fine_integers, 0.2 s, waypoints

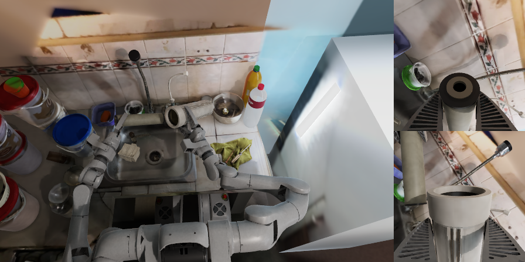R 601 8 244, 90 43 5, 17 -45 87, 106. L 606 304 235, 95 -28 -15, 2 -42 91, 68. Camera -94 -47 1230, 52 -1 -85, -6 -100 -2
60105,845,24436,13856,13127,19087,10598,60558,30403,23494,17129,8017,12137,6782

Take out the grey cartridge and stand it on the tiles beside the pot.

59418,1379,24385,15462,13102,19721,8524,63099,30415,24393,18436,6543,12485,5243
